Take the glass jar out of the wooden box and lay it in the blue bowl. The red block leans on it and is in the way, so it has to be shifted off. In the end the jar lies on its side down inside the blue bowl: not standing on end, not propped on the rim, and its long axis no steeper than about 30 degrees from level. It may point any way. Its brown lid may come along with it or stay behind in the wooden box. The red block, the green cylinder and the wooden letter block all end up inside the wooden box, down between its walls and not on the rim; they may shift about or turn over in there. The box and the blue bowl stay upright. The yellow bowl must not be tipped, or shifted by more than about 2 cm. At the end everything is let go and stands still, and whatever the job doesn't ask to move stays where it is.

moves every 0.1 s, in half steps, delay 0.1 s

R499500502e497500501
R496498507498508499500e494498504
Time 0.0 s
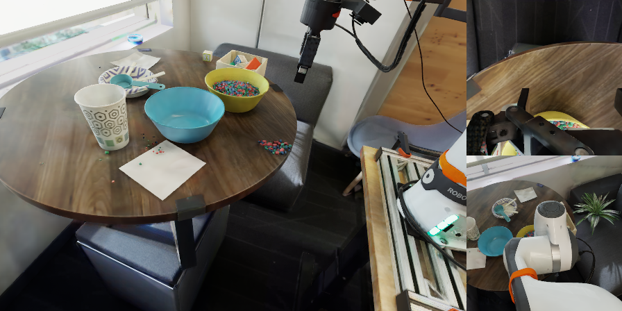C542 R549566395497600498474497404090e646455339

R493494514498516499500e486498506
R486490524497528496500e475496510
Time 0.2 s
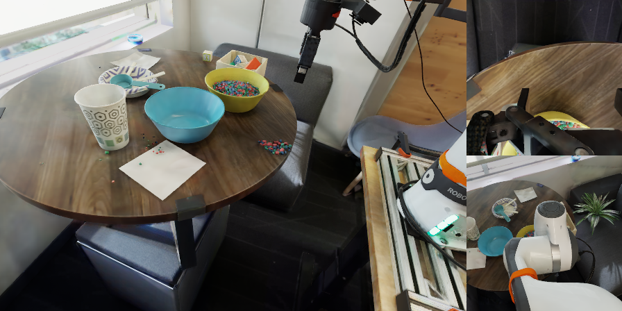C542 R549566395497600498472497404090e646455339

R482486536495538496500e463496516
R478482545495548493500e452494521
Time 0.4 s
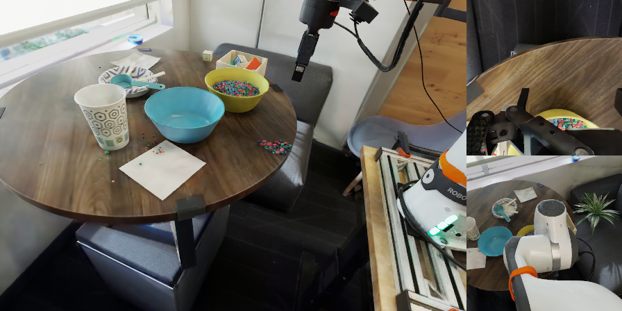C542 R548566397496600498466497406090e645454340

R476480553491558491500e443494526
R474480558490566488500e434496530
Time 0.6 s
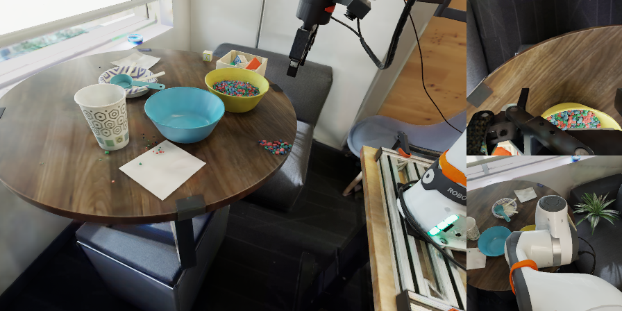C542 R546564400497600498455497411090e643454341

R470480566490572488500e428498534
R469480569491578487500e422500538
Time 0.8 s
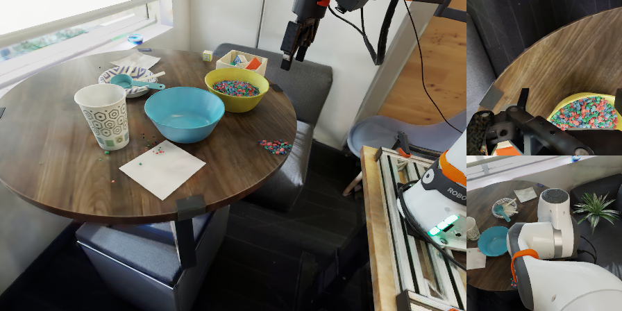C542 R544563404498600497441496419090e639454342

R467482573491582487500e417504542
R465482576490586484500e414506545
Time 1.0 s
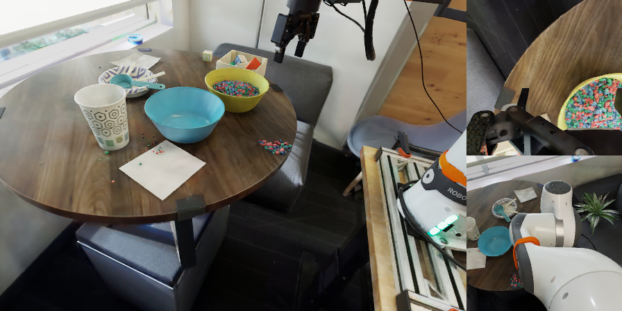C542 R542561409499600496426496433090e635454345

R464484578490588484500e410512547
R463488580491590482500e408516551
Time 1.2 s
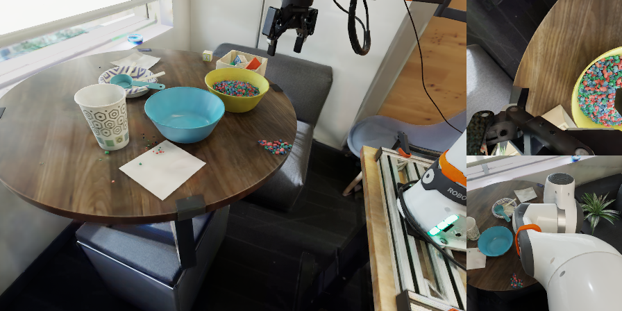C542 R540560414500600494413497450090e630454347

R463490580493590483500e408520553
R462494577494590481500e409524554
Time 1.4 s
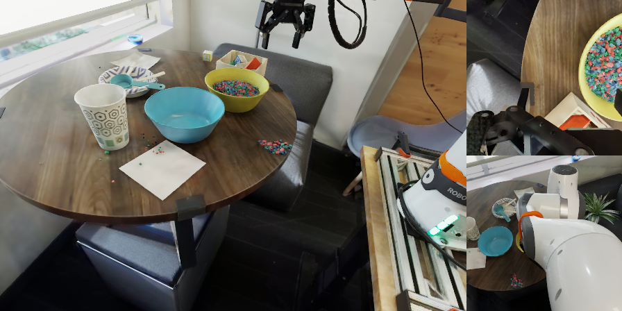C542 R538559420502600493404500471090e624455350

R461496575494590481500e412528553
R463498571495588482500e415532552
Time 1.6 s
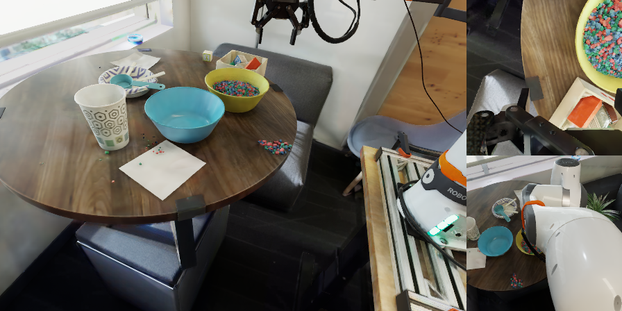C542 R535558426504600492400503494090e619456353

R466498570495586482500e419534552
R468500565495582482500e425536550
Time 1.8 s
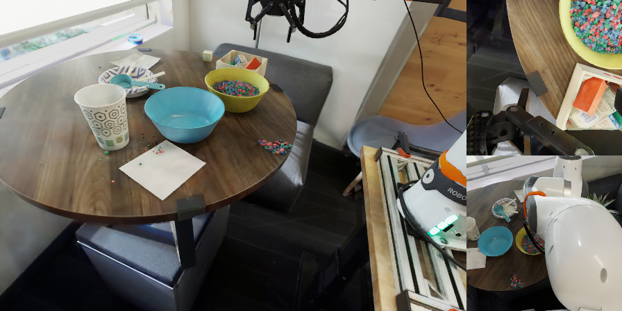C542 R533558431505599490401507516090e613458357

R469500558497578483500e428538547
R474502554496572485500e435538546
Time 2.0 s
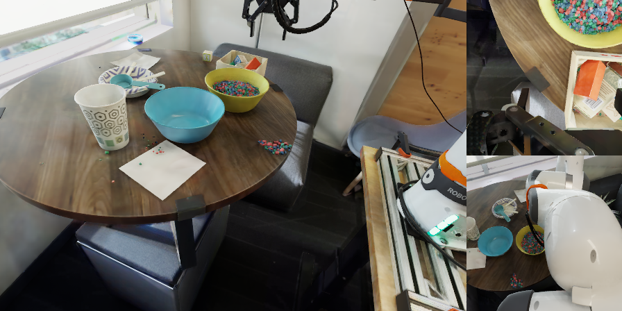C542 R531558436506599489407510536090e609460360

R478504549496566485500e441538543
R481504544497558488500e448536539
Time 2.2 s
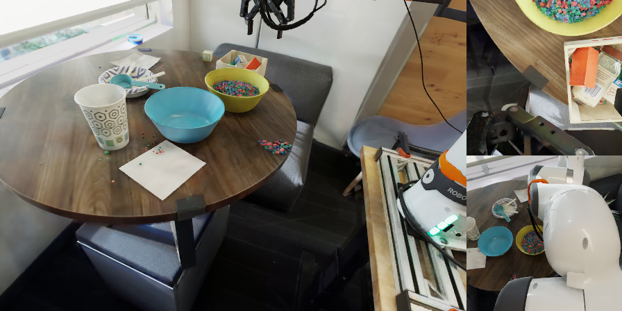C542 R529559440508599488415513552090e605462362

R483504539497550488500e454534535
R485504531496542489500e461530530
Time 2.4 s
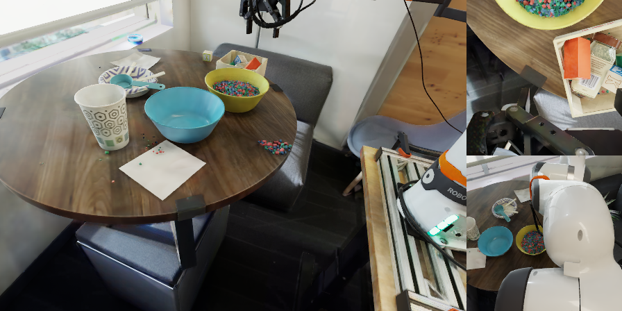C542 R528559443509599488424514563090e602464365

R489502522495534491500e468526524
R493500514496524494500e478520518
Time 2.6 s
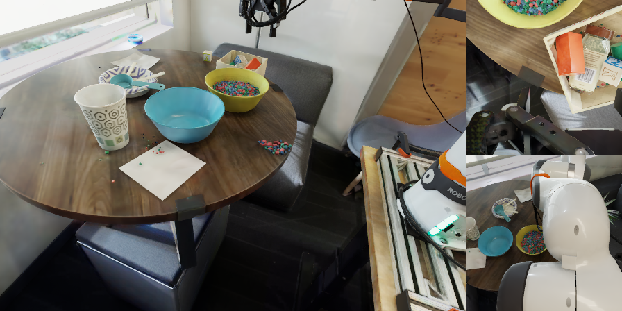C542 R527560445509599487431516571090e599466367

R496498507495516496500e485512513
R499496502495510497500
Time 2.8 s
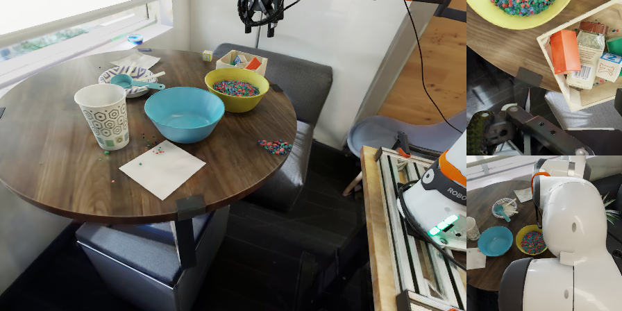C542 R526560447510599487435516574090e598467368

R501496498495506497500
R502496496495504497500
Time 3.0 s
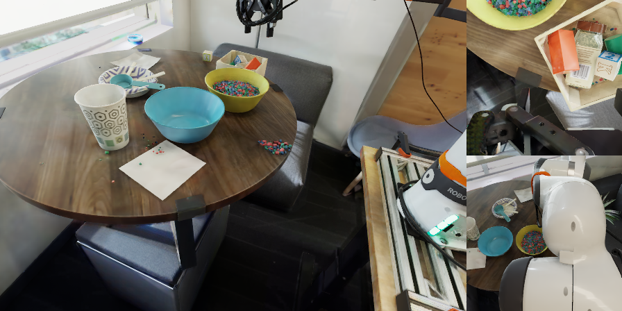C542 R526560447510599487436516575090e597468368

R502496496495504497500
R501496498
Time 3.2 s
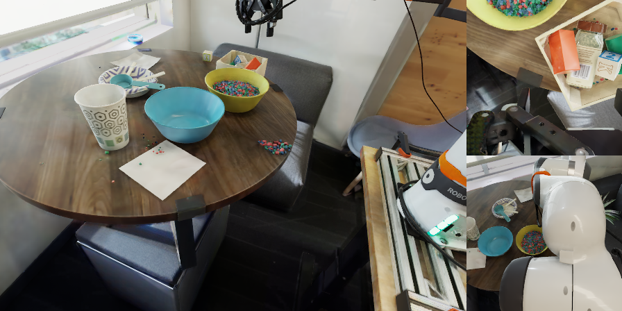C542 R526560447511598486437517576090e597468368

hold
hold
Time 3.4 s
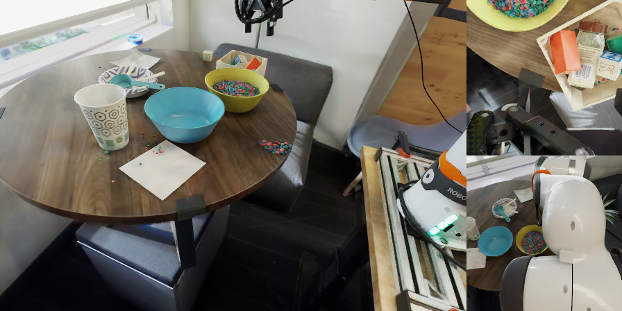C542 R526560447511598485438519576090e597468368

hold
hold
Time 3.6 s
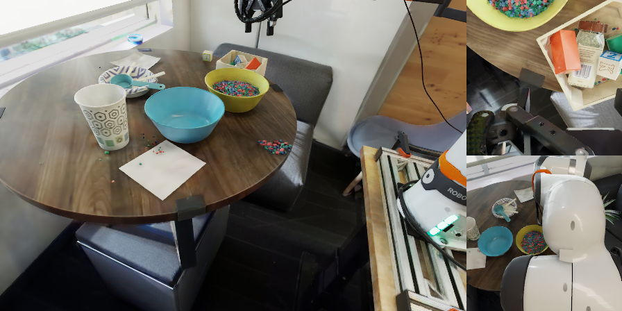C542 R526560447511598484438519576090e597468369

hold
hold
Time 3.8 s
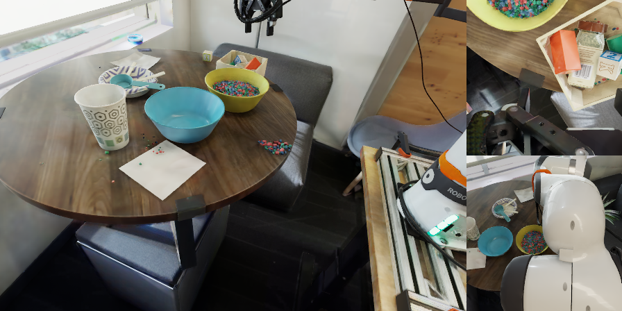C542 R526560447511598484438519576090e596469369

hold
R500512500495500497460
R497522501489500495460
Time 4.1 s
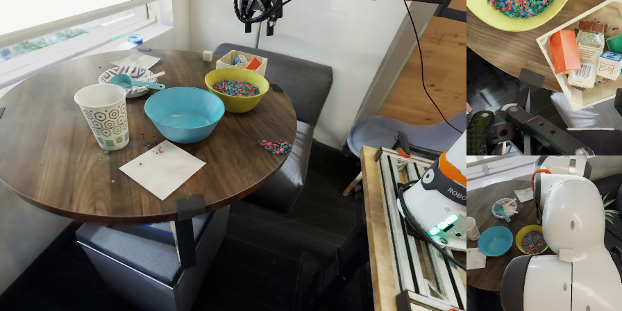C542 R526560447511598484438519576088e596469369

R495542506478498489465
R491558514471496486475
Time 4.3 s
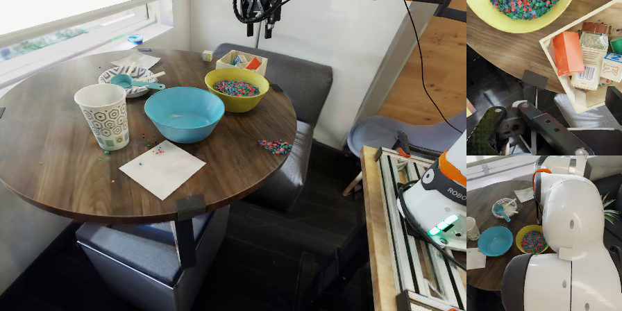C542 R527561446513597481439523576070e595470370

R488568521469494485486
R484570523469494485500
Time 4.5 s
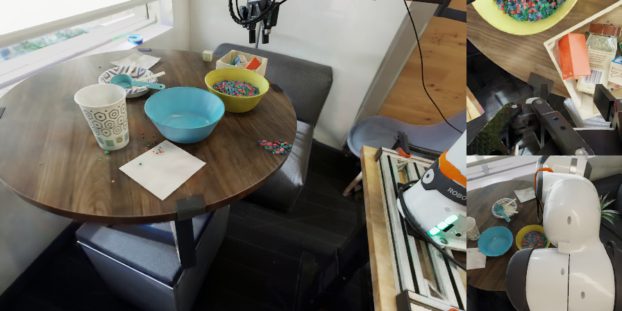C542 R527564445516595473440531574052e591474374

R484562519477494489500
R484550514483494494500
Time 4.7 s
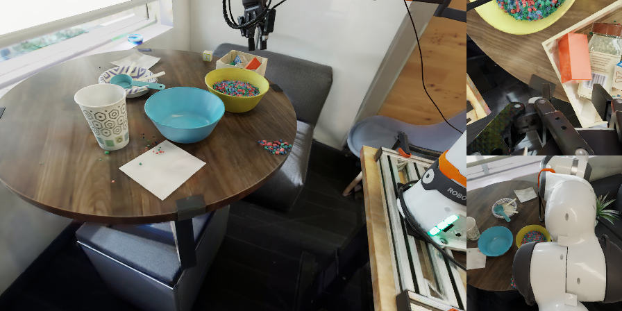C542 R527570446520592466442539571050e587481379

R488538507490494497500
R494528499496494500500
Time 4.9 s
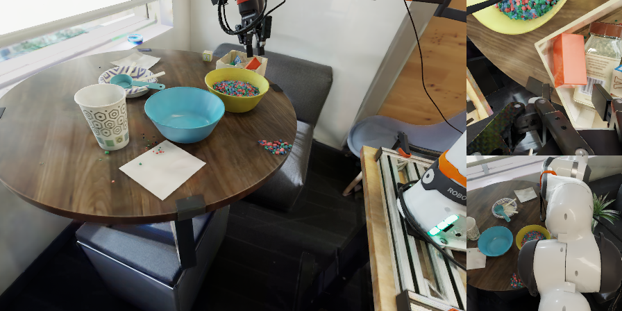C542 R526574447523590462443544569050e584486382

R497518496
R501514494
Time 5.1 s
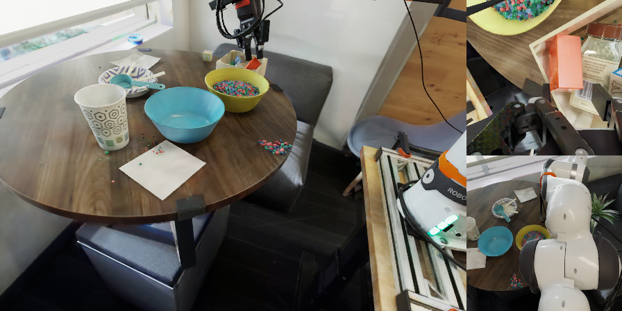C542 R526577447524589462443545569050e583488383

R500508496498496504460
R502508496498496504460
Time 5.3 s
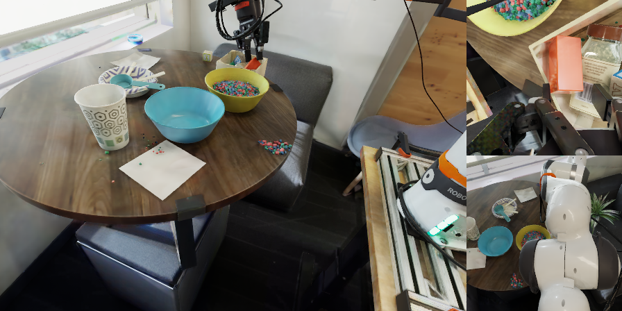C542 R526577447524589461443545568048e583489383

R502508496498496504460
R501508498500496504465
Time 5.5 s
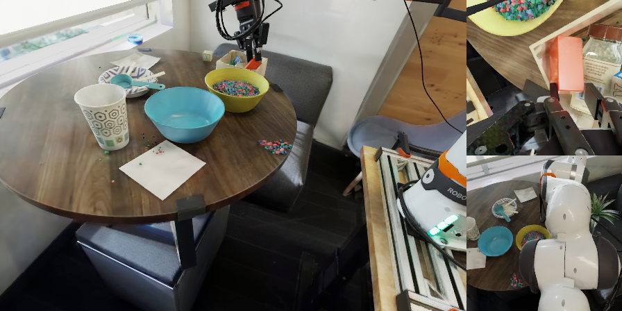C542 R526577446524589461443546568033e583489383

R497510501500498504470
R497510501500498504470
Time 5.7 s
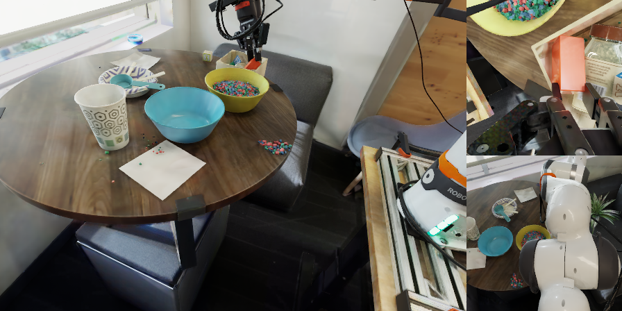C542 R526577446524589461443546568031e583488383

R500498500500498504470
R502486501
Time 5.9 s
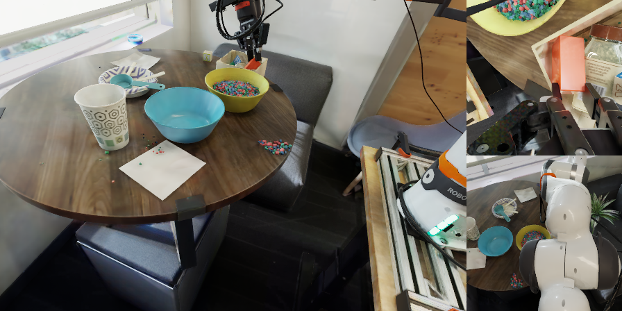C542 R526577446524589461442546568031e583488383

R503472504506496501490
R503458508512496499490
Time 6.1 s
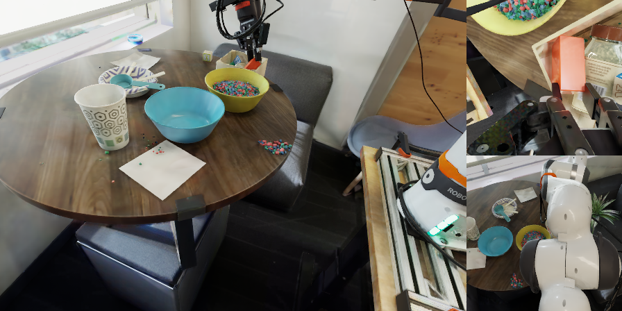C542 R526577446524589460442546567031e583488384

R504444511526492493490
R503438512539486488490
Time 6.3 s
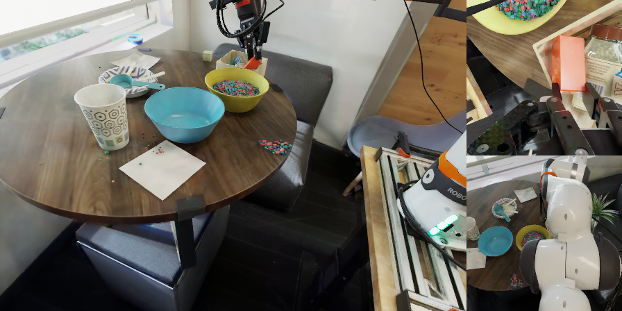C542 R526575447524589462441544567031e583487383

R502440505551484482490
R503448495554486480490
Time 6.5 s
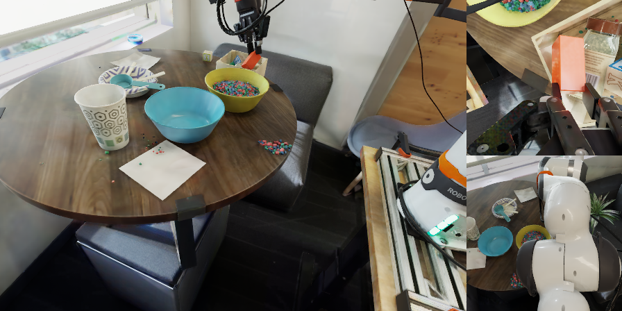C542 R525571449528592471439540569031e583485380

R509458486554486480490
R512466484553486482490
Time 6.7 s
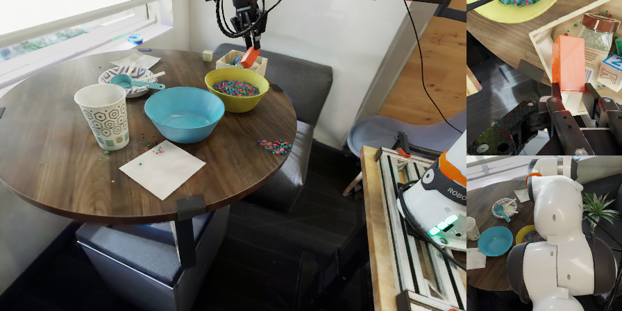C542 R524568449533593485438534571031e583482375

R517472484553488483490
R519472483553488483490
